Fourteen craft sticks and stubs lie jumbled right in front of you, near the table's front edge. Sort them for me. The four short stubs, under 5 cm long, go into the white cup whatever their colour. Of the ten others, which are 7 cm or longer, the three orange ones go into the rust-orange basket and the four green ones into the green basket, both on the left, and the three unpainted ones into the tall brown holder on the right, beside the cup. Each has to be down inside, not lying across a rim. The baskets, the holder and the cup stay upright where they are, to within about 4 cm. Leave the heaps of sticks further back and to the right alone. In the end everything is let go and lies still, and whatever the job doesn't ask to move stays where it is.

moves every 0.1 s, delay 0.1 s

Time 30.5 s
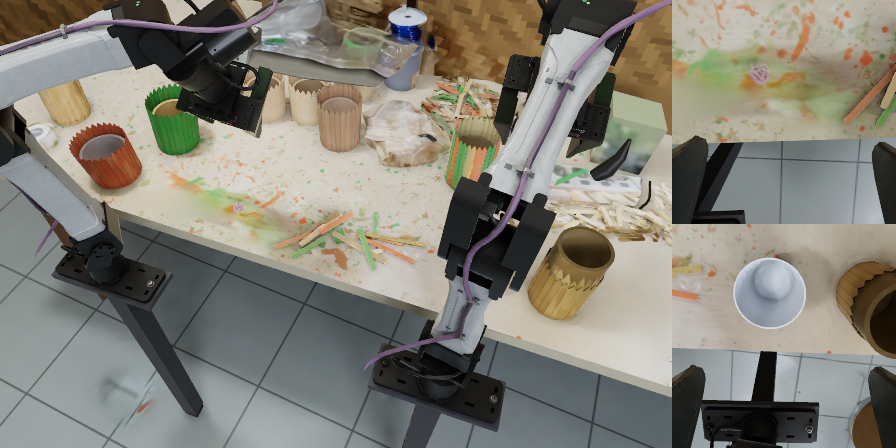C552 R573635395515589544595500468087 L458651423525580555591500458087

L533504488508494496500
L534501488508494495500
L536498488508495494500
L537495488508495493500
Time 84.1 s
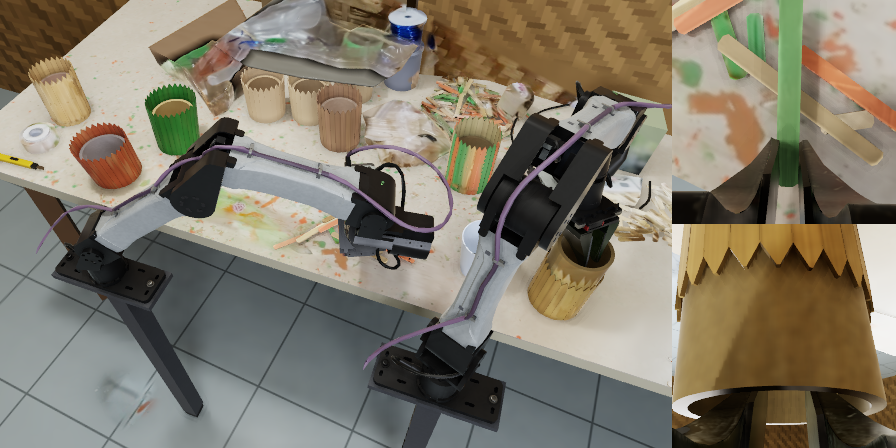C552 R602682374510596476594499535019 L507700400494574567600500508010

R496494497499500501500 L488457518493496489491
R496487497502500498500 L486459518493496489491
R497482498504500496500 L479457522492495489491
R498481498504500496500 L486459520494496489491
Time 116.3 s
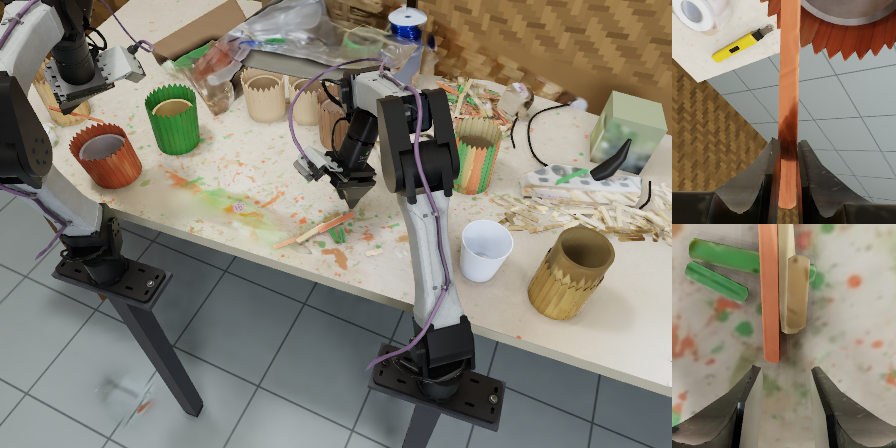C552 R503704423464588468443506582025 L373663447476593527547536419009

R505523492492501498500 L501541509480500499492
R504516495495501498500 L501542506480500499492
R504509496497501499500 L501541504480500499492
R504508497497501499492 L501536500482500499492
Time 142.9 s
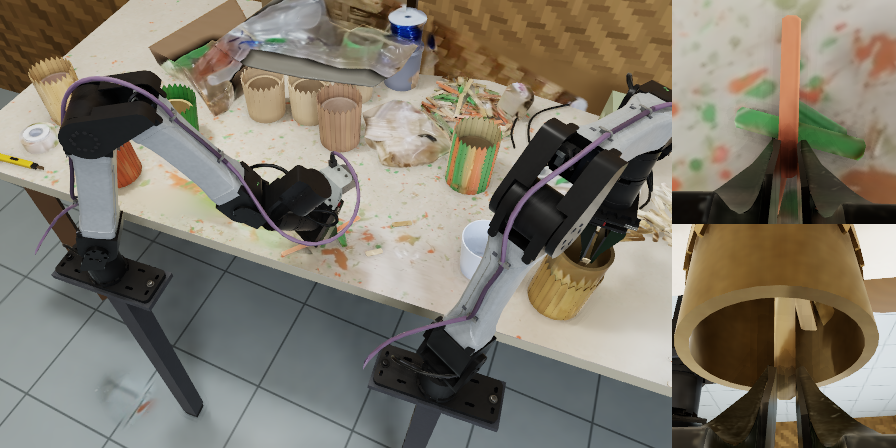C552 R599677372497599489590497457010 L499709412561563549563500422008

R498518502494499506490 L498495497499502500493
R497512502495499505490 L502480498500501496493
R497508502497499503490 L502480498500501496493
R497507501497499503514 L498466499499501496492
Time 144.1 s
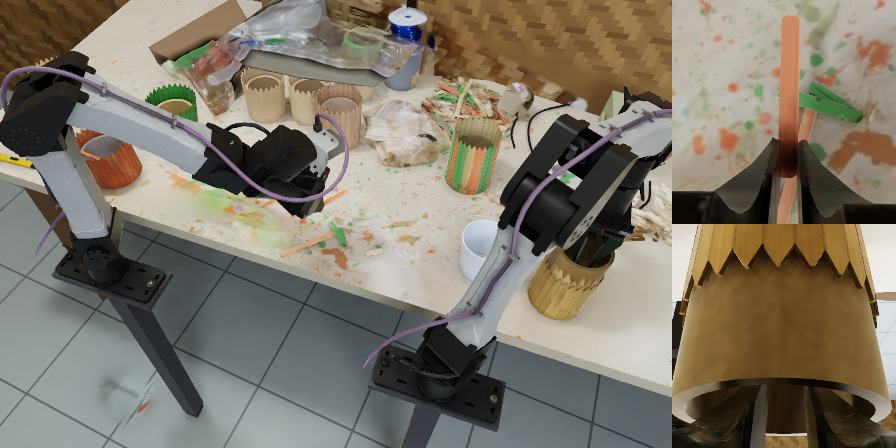C552 R599682373492598484591500458019 L491689413558565549565499424008

R490446501513503486500 L454463515496492506492
R485444505513505488500 L457463514496493504492
R484456505510506493500 L467474509497495503492
R478468510509508496500 L465479509496495505492
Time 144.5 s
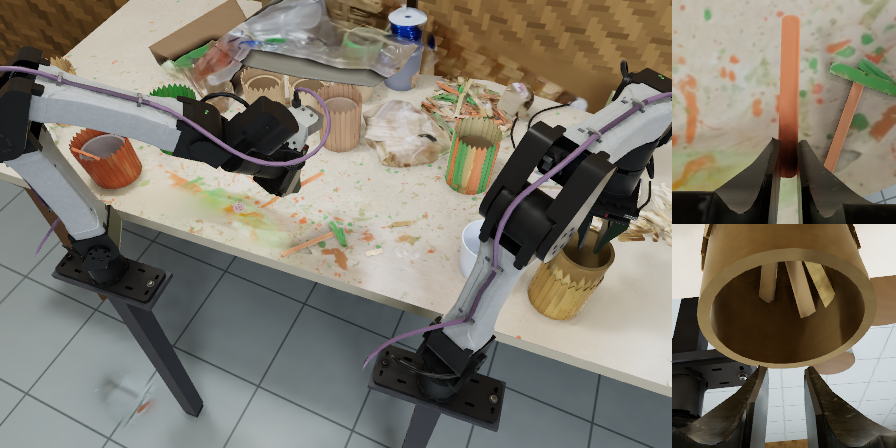C552 R598670374505600495590493456019 L480681417551569551570501429008

R471475513509510497500 L462478510496494505492
R466479518510512497500 L458473512496493504492
R464482519511513497500 L456471512497493503492
R464488518511515497500 L454473511496494504492
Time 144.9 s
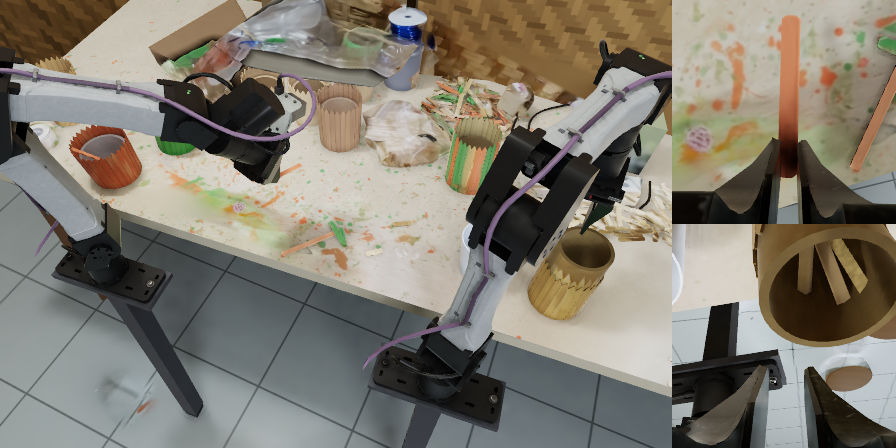C552 R591664380509600502587493450019 L470677421543574551574503433008

R465493519511516497500 L453476511496494505492
R469497523513516495500 L453478510496494505492
R472498525514517494500 L452479509496495506492
R474499526515517493500 L452479509496496506492
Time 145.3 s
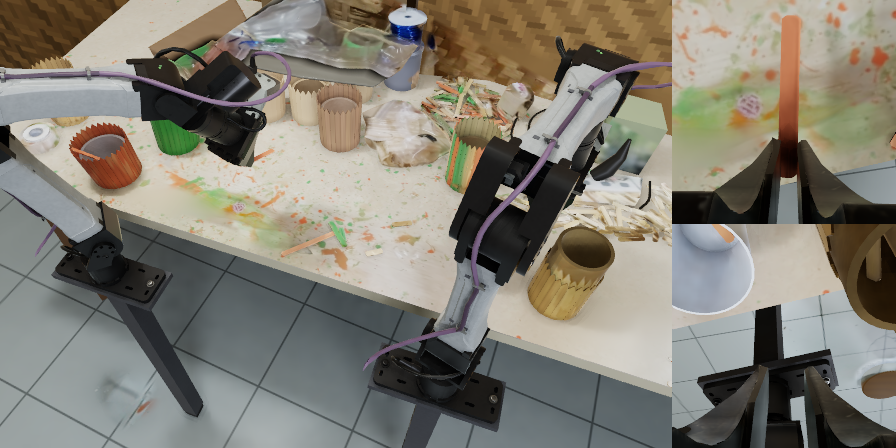C552 R579664385510599506581495441019 L458672425534579551580504440008

R476499527515518492500 L452480509496496506492
R478501526515518491504 L452481507496497506492
R480501526515519490500 L452483506496497506492
R482502526515520489500 L452483505496497505492
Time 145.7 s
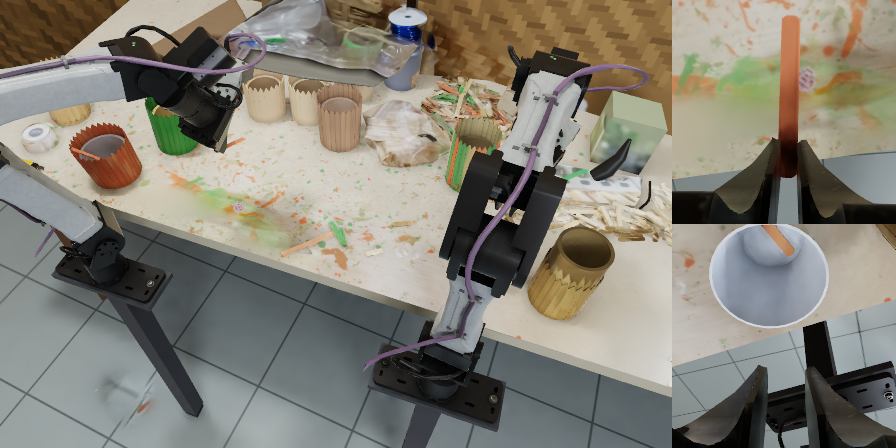C552 R568668391514598513574498433021 L445669430525583550584506447008

R484502526515520488500 L452484505496497505492
R485503527515521488500 L452484505496498505492
R486504527516521488500 L453485504496498505492
R486504527516521488500 L454486503495498505492
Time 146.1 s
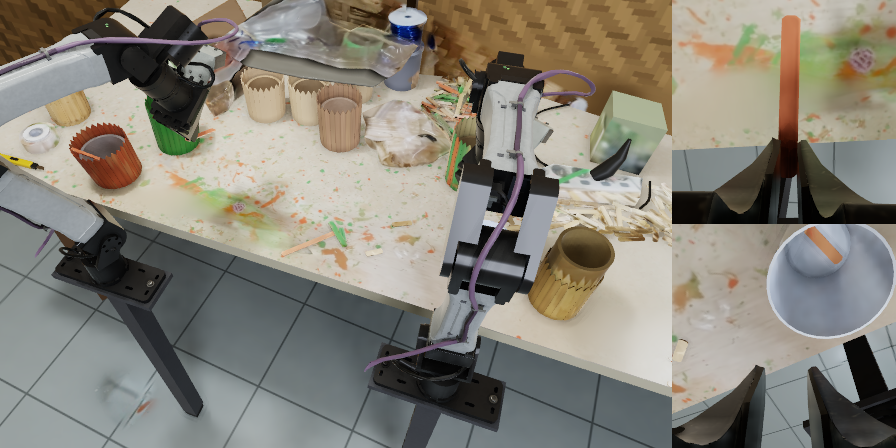C552 R558672397523596517565498424022 L432666435516587547588509454008

R487504527516521487500 L455487502495499504492
R487504527516521487500 L455488502496499504492
R488507527516521487500 L456490502495499504492
R489512526514521488500 L457491502495500505493
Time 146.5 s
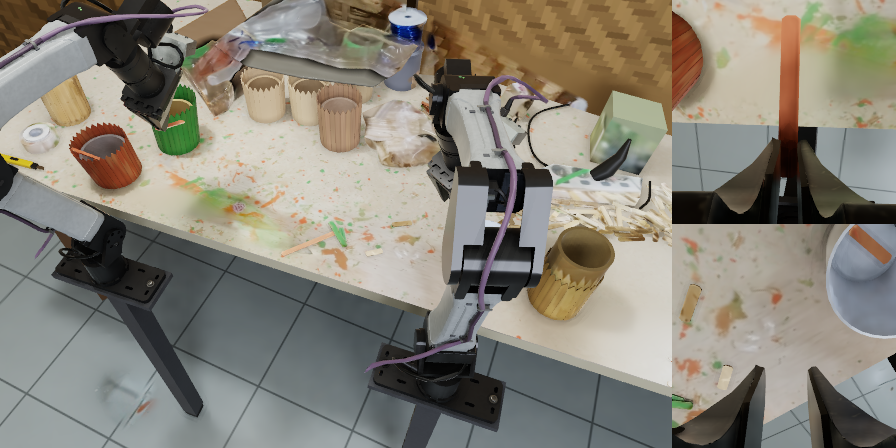C552 R550676403534592521554500416022 L417664440508589544591511461008

R489515526513521488500 L459492503495500505492
R489516526513521488505 L459495503494500504492
R489516526513520488505 L459496503494500504492
R489517524513520488500 L459497503495500504492
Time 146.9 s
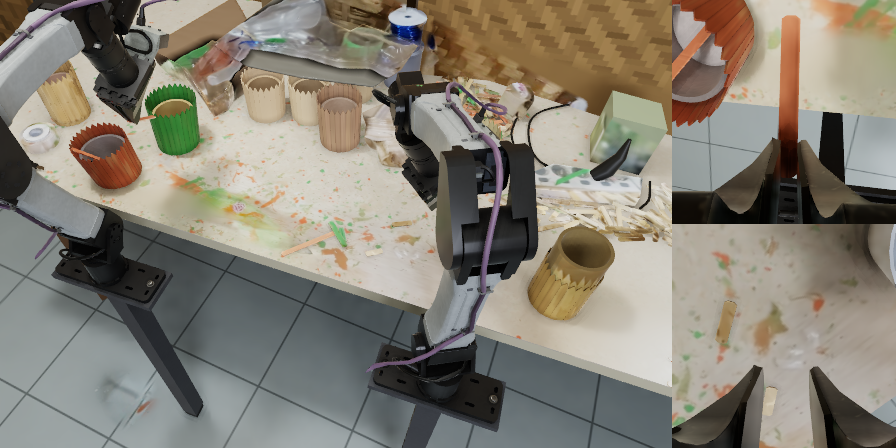C552 R542683409544587521542500409025 L404663444501592539593513467008

R490517524513519488500 L461498503495500504492
R490516524513518488500 L462500503495500503492
R491513526514517488500 L463501504496500503492
R496503523513513491500 L475499501497501502492
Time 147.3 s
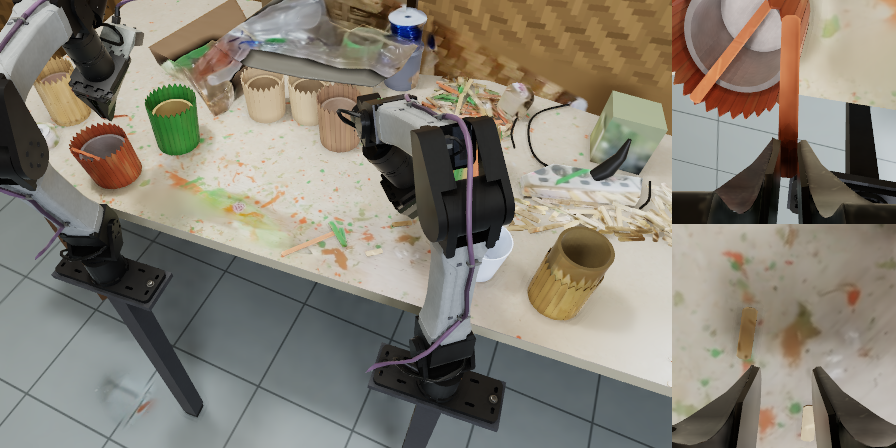C552 R536693412555582516529500404027 L390665447495594534595515471008

R498502520512511491500 L479499501498502501492
R500501518511510492500 L481499502499502501492
R498503517509509491500 L479500502499500501492
R500502513507507492500 L484498502
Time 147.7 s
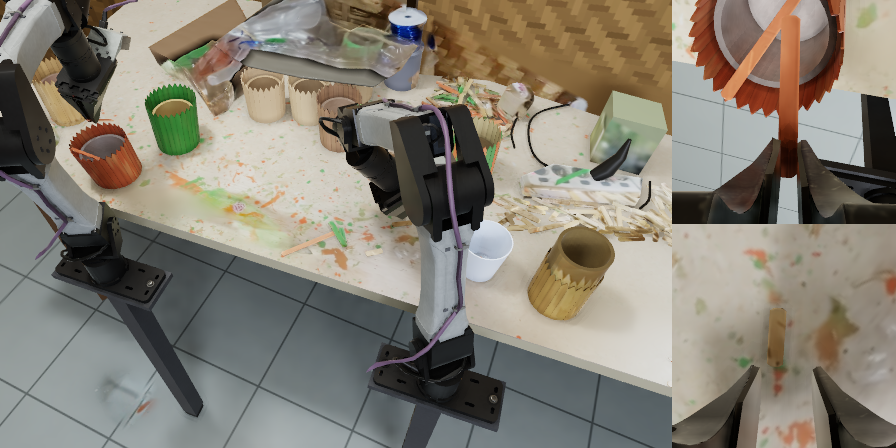C552 R533698416561578516520504402027 L383668448492596528595516472008

R502499511506506493500 L488498504
R504497508506505493500 L490497505503501501492
R504497507505504494500 L490498505503500501492
R503497506504503494500 L490499505
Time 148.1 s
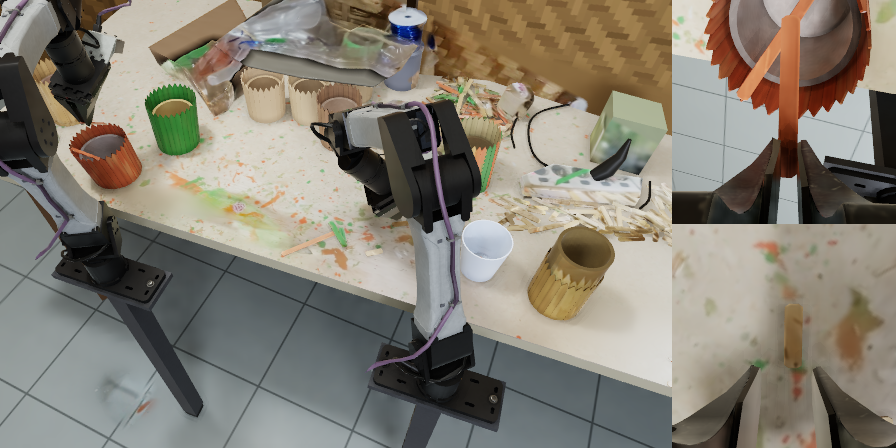C552 R531702418563576515514507401027 L379669448491596526595516473008

R503497507503502494500 L489499504
R503498508503502494500 L490500503502500501492
R503497507503502494500 L491500502
R504494506503501494500 L494499501
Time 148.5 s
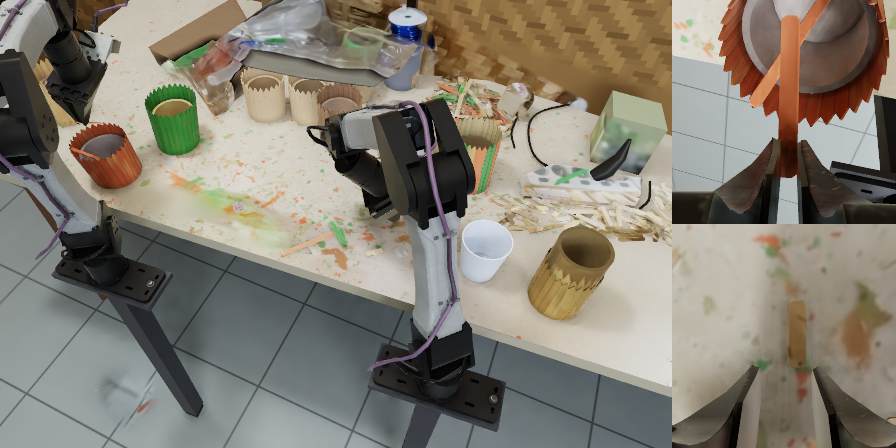C552 R530704419564575514512508401027 L377670450491596526595516474008

R505492505503501494500 L495498500
R506491505503500494500 L496497499
R506491505503500494500 L496497499
R506491505502500494500 L496497499
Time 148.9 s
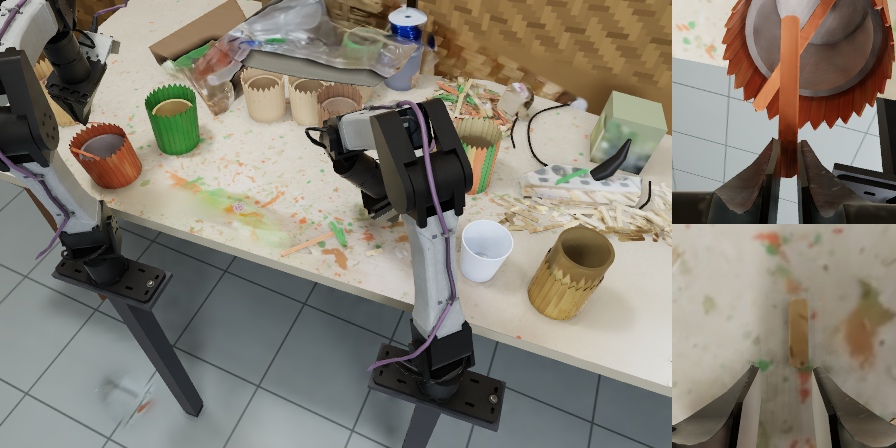C552 R530704419565575514512508401027 L376671450490596526595517473008

R505492503502500495500 L496497499
R504495501500500497500 L498497499
R503498498 L500498499
R501499498 L501498499
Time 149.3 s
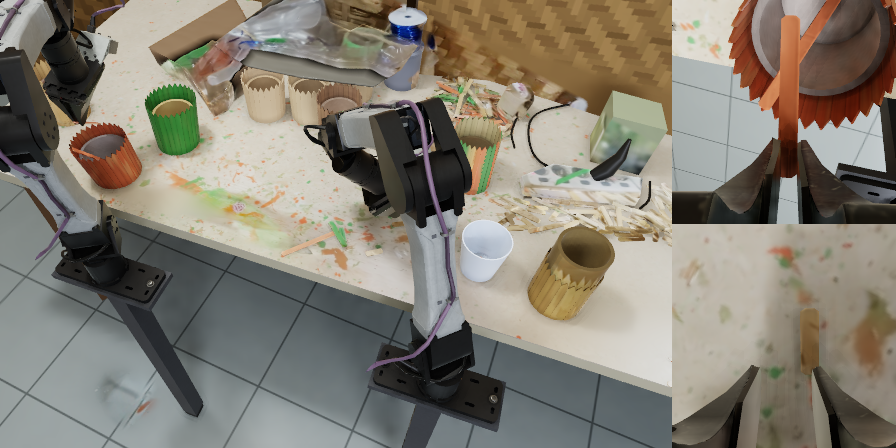C552 R531702421568572516512510401027 L375671450490596526595517473008

L501498499
L501498498
L501499498
hold
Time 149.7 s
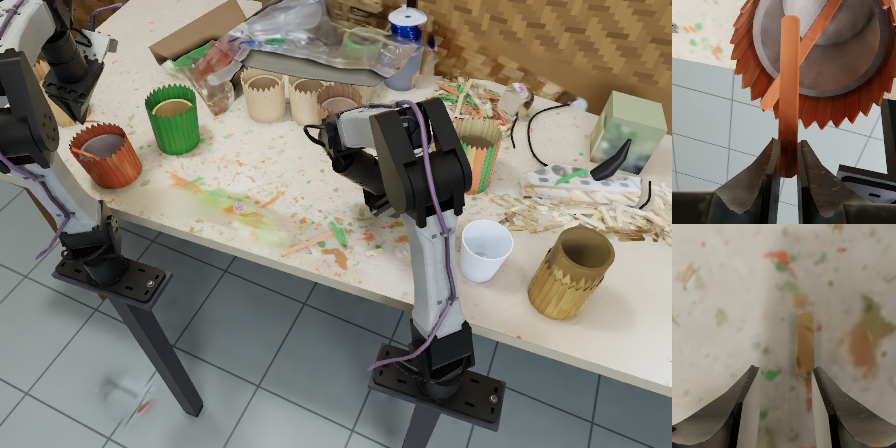C552 R531702420568571515512509401027 L376670450490596528595517473008

L500501498
hold
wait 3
R501510498497500499500 L500509501496500499492
R502519496494500498500 L500518502492500498492
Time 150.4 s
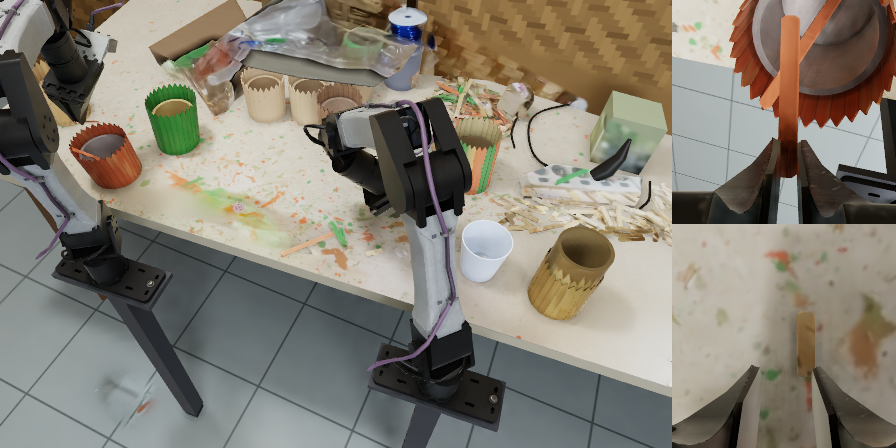C552 R531702420568571515512509401027 L376670450490596528595517473008

R503525493492500497500 L500529502487500497492
R503525492492500497500 L499538502483500497492
R502517495495500498500 L500539501482500497492
R502512496497500499500 L500537500483500497492
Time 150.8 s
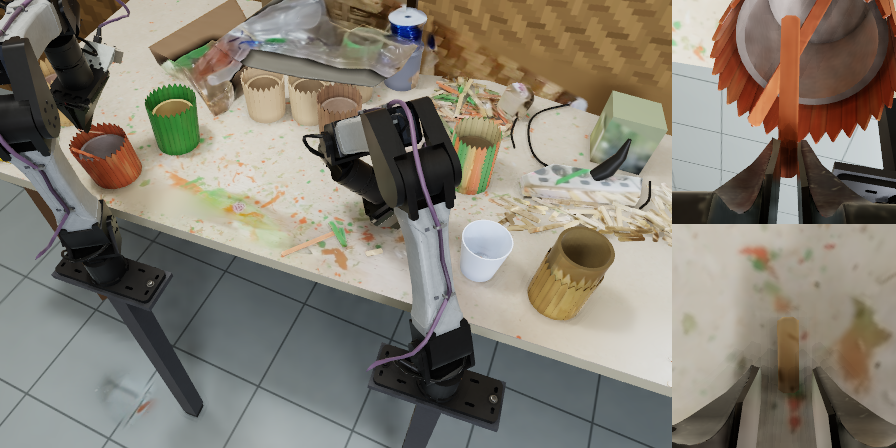C552 R532709418571570509512500401027 L376678450493598516595512472008

R501507498498500500490 L500532499485500498492
R501507498498500500490 L500528498487500498492
R501507498498500500476 L500523497489500498492
R500507498499501500482 L501520496490500498492
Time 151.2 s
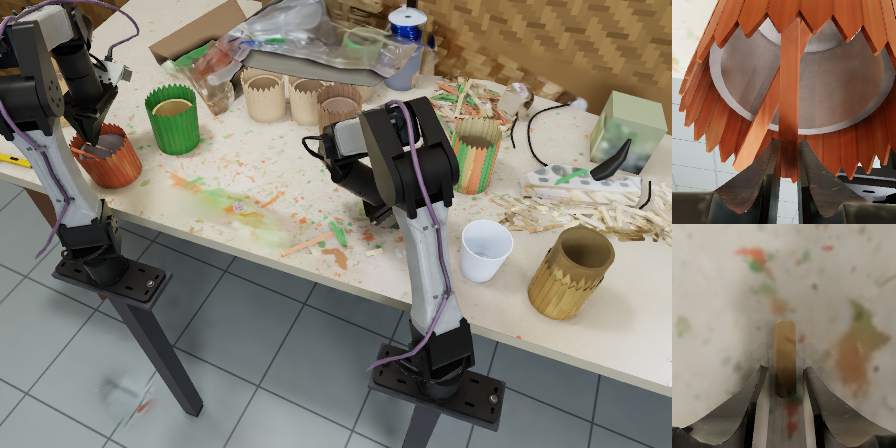C552 R533710418572569509513499401014 L375687451495600503595505470008

R500507498499501501491 L501514496492500499492
R500507498499501501491 L501510496494500499492
R498496502503501502490 L500508496495500499514
R497484506507501504490 L500507496495500499511
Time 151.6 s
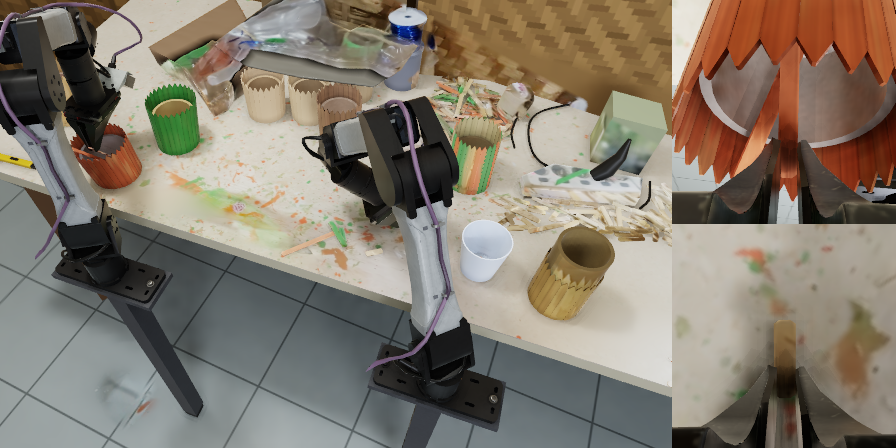C552 R533710418572569509513499401010 L376690451496600499595504470009

R497473507509500505490 L500499497499500500509
R498461508512499507490 L500490498502500501500
R504451503510493508491 L500476499509500502500
R511447496507487509490 L500462500515500503500
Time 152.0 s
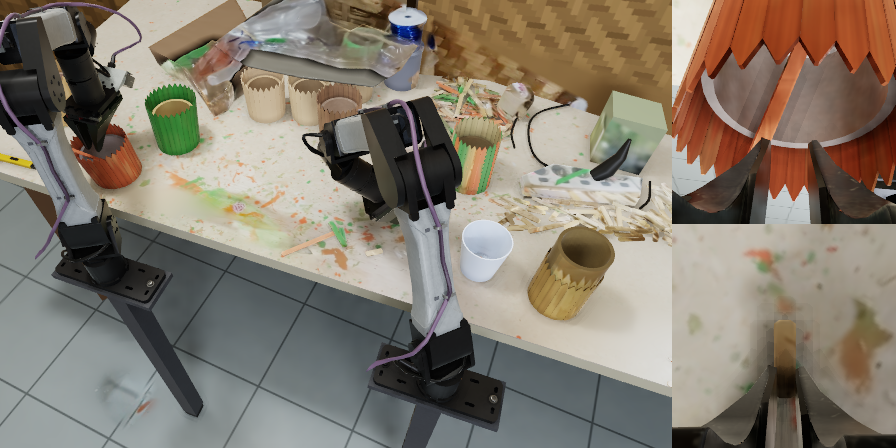C552 R532706419570570512513504401010 L375689451496600501595504471019

R518453490502483509490 L509454496515507502500
R521459489500480508490 L518454493511515499500
R519464489498478508490 L529465489505520498500
R517466489498476508490 L538472487502523497500
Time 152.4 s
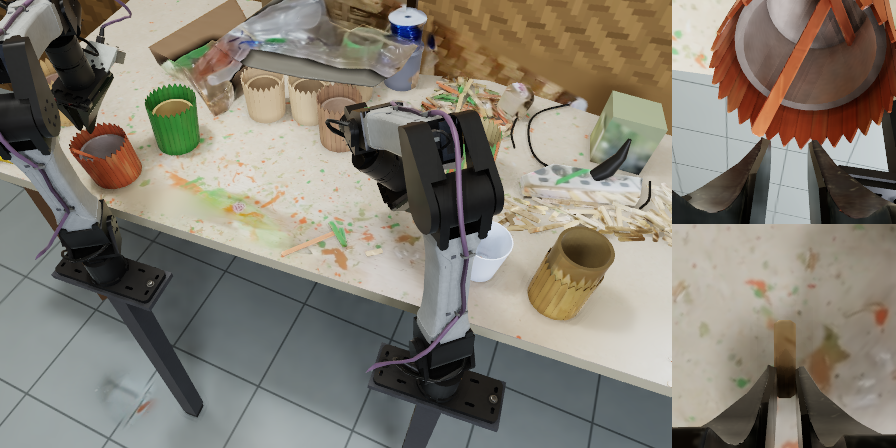C552 R538694415563575521525506403010 L377675451494598520593513467019

R516467490498476508490 L543479485502523496500
R516468490499475507490 L542483484502522496500
R516470490499475507490 L542489482502522495500
R516472489498474507490 L543496481501522495500
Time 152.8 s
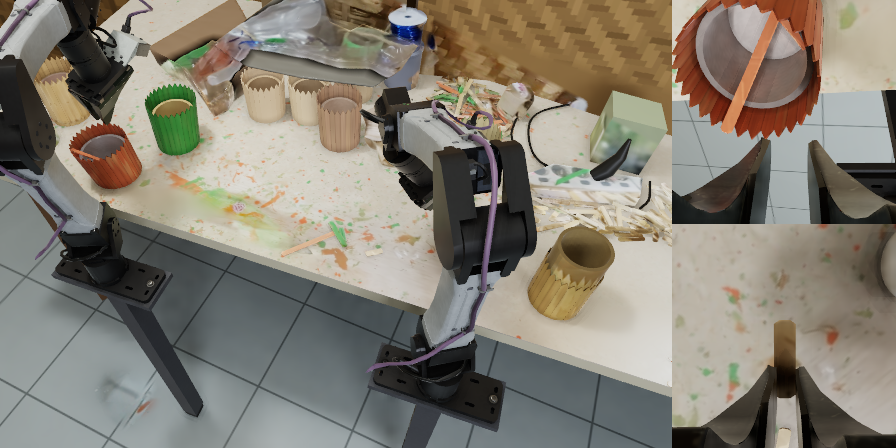C552 R545686410553581527543503410010 L389668449502596528583514447019

R516473489499474506490 L543503480500523495500
R515475488499474506490 L543504481500523495500
R515476488500474505490 L542505483501523494500
R515477487500474505490 L542505486502524493500
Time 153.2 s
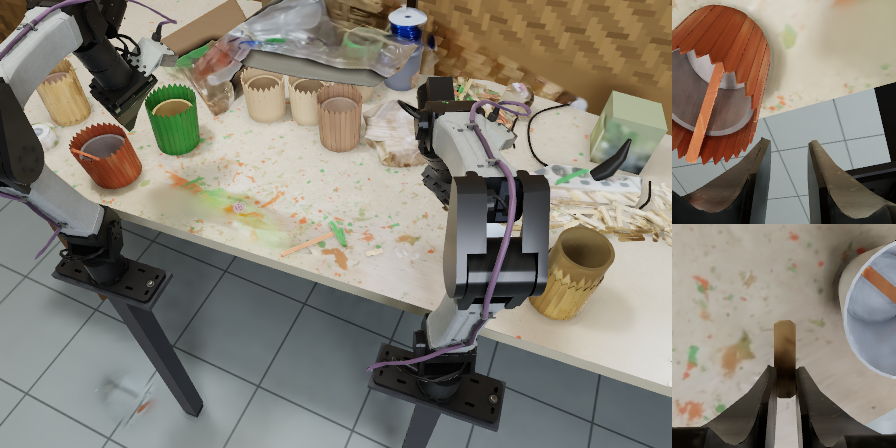C552 R552680405542586531559500419010 L403668444514595528569511429019

R515479486500475504490 L542506489504524493500
R515481484499475504490 L544506491505525492500
R515484483499475504490 L545506492505525491500
R516486484500475503490 L545506493505525490500
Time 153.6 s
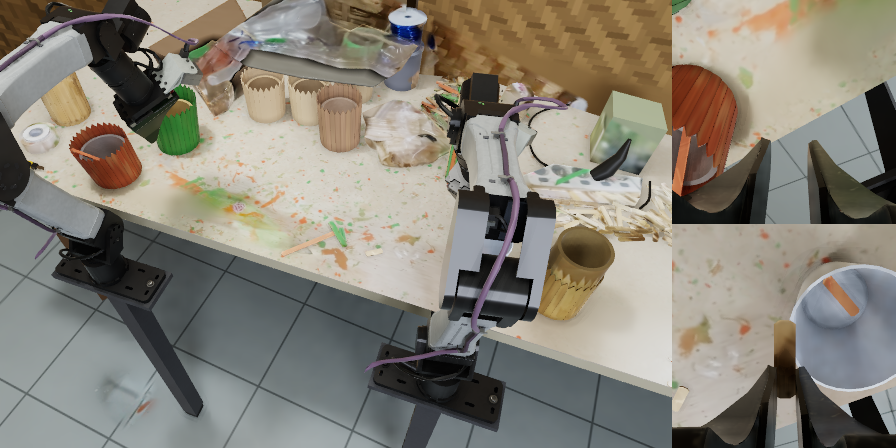C552 R560678400532590531572499430010 L415671438526593525550509414019

R515490486502476503490 L545506494505525490505
R513495488502476502490 L545507493504526490505
R508502491503478501490 L546507493504526489500
R504508493503480501490 L546507493503527489500
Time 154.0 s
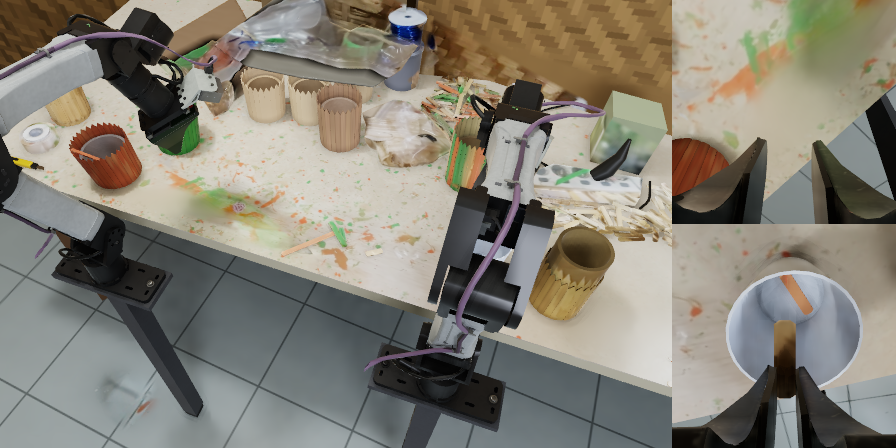C552 R567679394523593530582498443010 L427674435539590519528509404023

R501503500505485500490 L547508493502527488500
R502494507508489499490 L547510492501527488500
R502489512510492498490 L547513491500527489500
R502489511510495498490 L547513490500528489500
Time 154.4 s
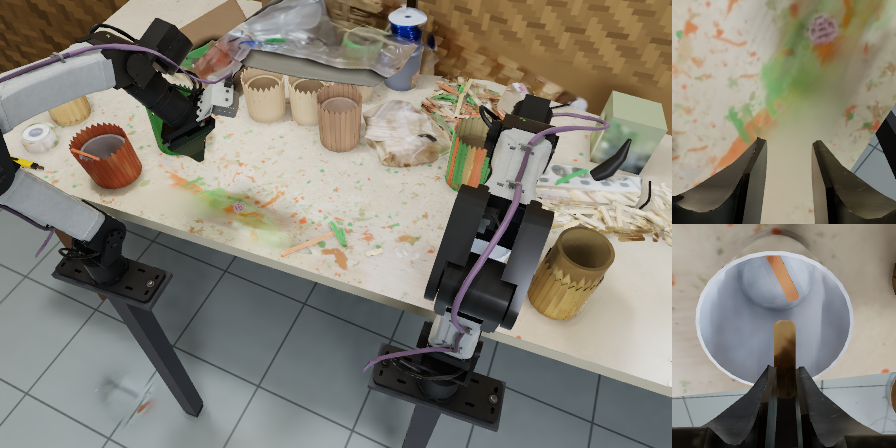C552 R567683390517595527588498453010 L439677432552585509503509400023

R502489511510496498490 L547512491500528488500
R502489510510497498490 L547512490499528488500
R501490508509498499490 L547513489498528488500
R501492506506499499490 L547513487497528489500
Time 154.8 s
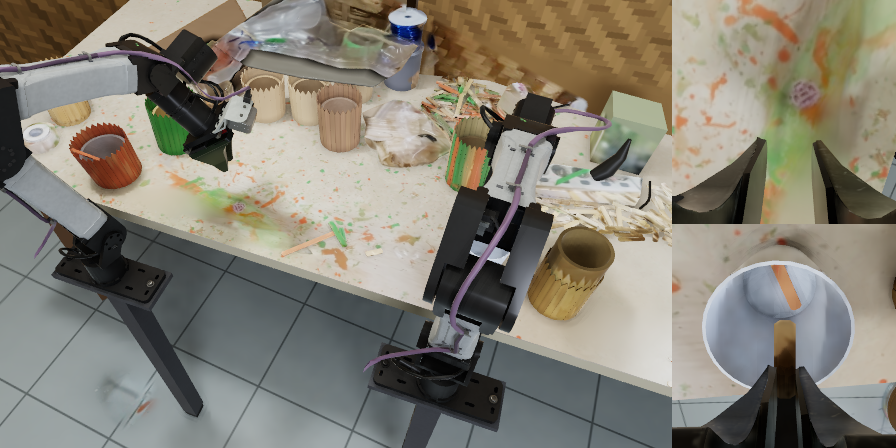C552 R567682391517593532590499456010 L450682429559580493478508403023

R500497504503499500490 L547511488497528488500
L548508489497528488500
L550504491497527487500
L550504490497527487500
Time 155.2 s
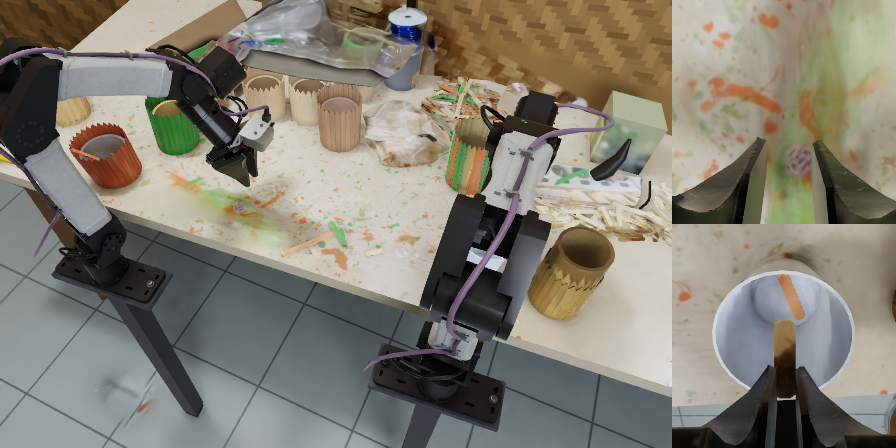C552 R567680393517592536590501457010 L461689426560576474455505411023

L548506488496526487505
L546507487495526488505
L545508486494526489500
L544509484493526491500
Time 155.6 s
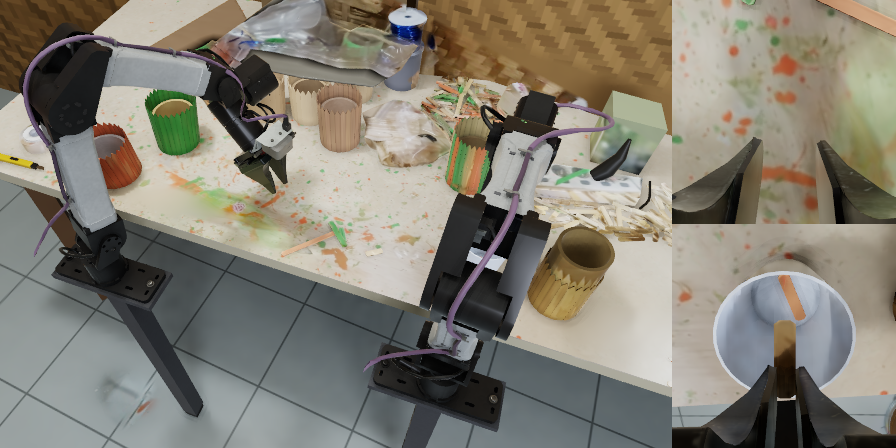C552 R567680393517592537590501457010 L475692424559569458435509424028

L540511480490525493500
L534513477489524496500
L521509478490517498500
L516508477490515500500
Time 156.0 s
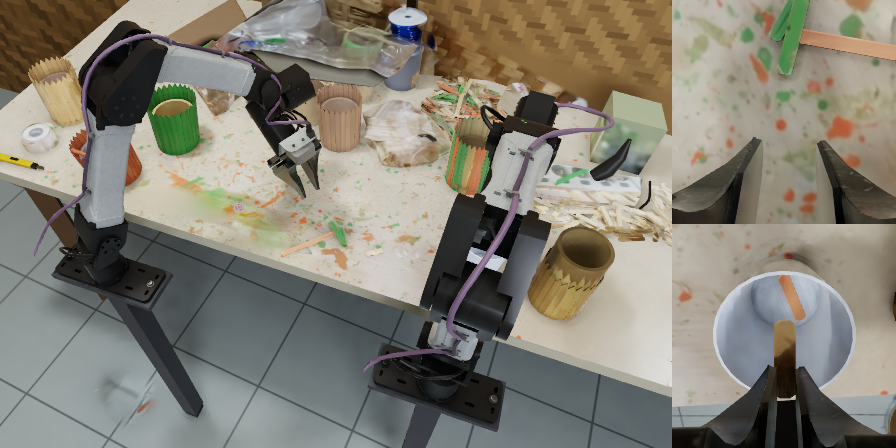C552 R567680393517592537590501457010 L489697424553563443420514441028

L513506477489514501500
L516507480489513501500
L510509479489511502500
L505508478490509504500
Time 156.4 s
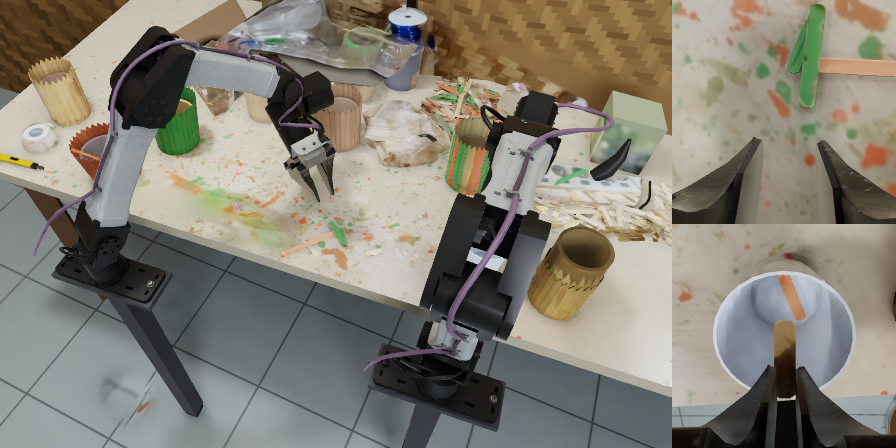C552 R567680393517592537590501457010 L495699422547560436414515451028

L504505479491507504500
L505505481491506504500
L505506481491505504500
L505507482491505504500
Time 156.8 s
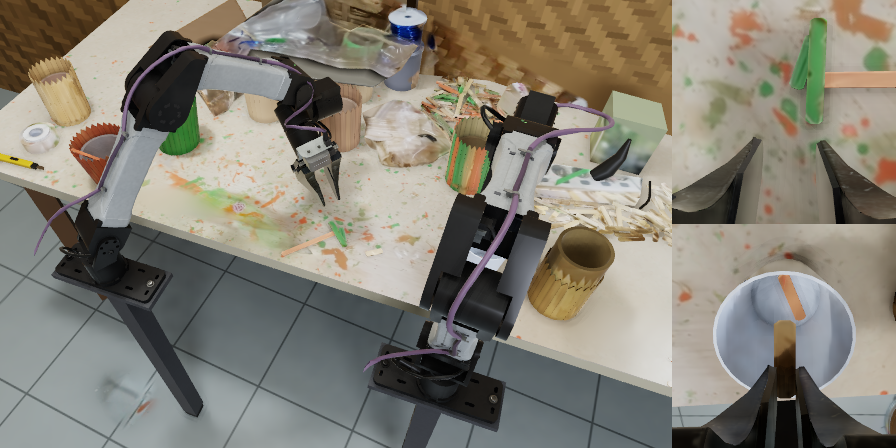C552 R567680393517592537590501457010 L498700421544559432412516456028

L504508482491505505500
L503507482491504505500
L500505483491503505500
L497504483491502505500
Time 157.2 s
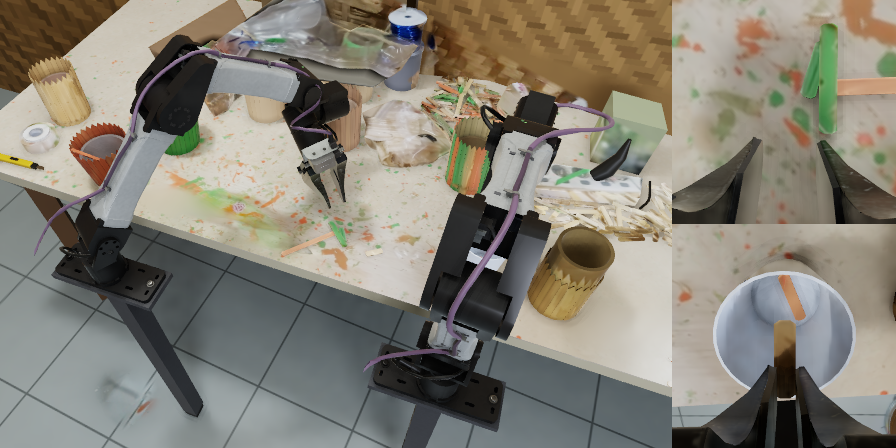C552 R567680393517592537590501457010 L500701421542558430410516459028

L497503484492502505500
L497504484492502505500
L497504484492502505500
L497503486493501505500
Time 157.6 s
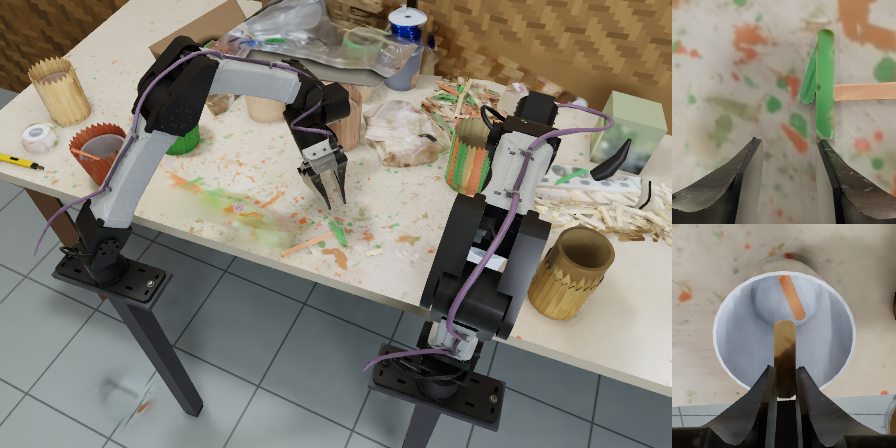C552 R567681393517592536590501457010 L500701419541557429410514459028

L497502490495501504500
L497499495497500503500
L498499499
hold
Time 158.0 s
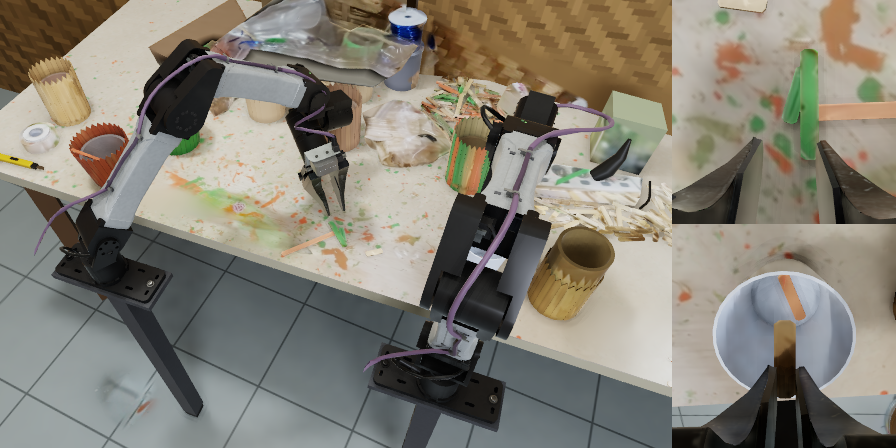C552 R567681393517592536590501457010 L499702416539555426409509460028

hold
hold
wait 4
R500509499496500501490 L500509497499501501500
R500518498493500503490 L500518494498501503500
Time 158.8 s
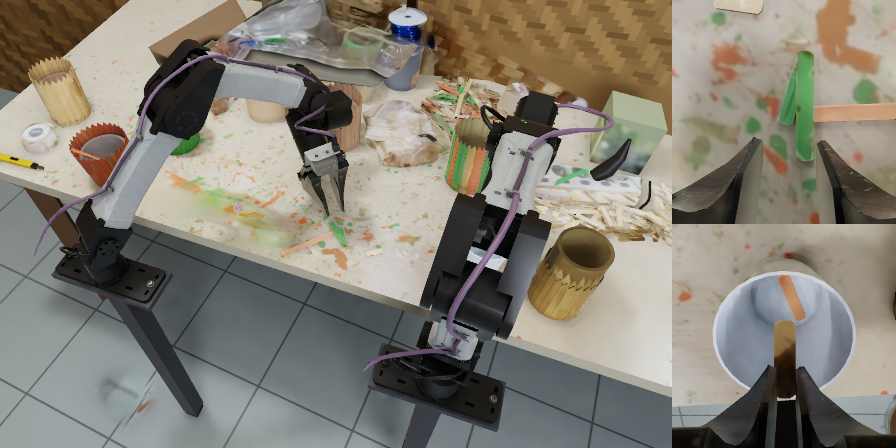C552 R567681393516592536590501457010 L499702416538554425409508460028

R499527497489500505490 L498524493497501505500
R498531497487500506490 L497525493497501505500
R498531497487500506490 L499518495498501503500
R497530496487500506490 L500512497
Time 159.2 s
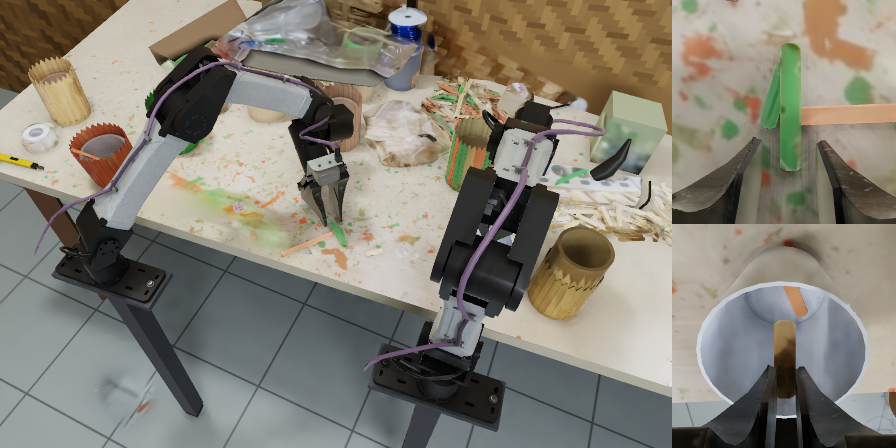C552 R567690392511597523590501457010 L498709414535553423408501460028

R497525496489500505490 L500508498500501501490
R497521496491500504490 L499508498501501501490
R498515497493500503490 L500508499501501501476
R498513498495500503490 L500508499502501501481
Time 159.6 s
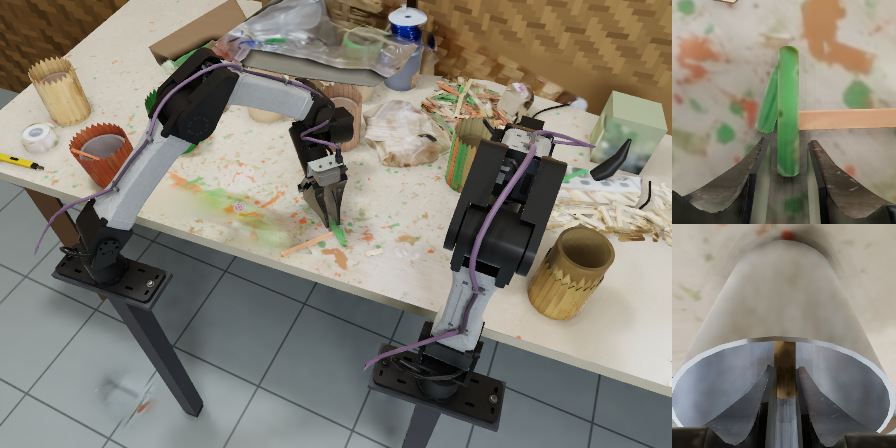C552 R566699390504599510590501457010 L498709414535552422409500460014

R499508499497500502490 L499508500502501501491
R500504501 L499508500502501501491
R500502501500500500514 L503494502504501497491
R500501502500500500509 L506479504506501494491
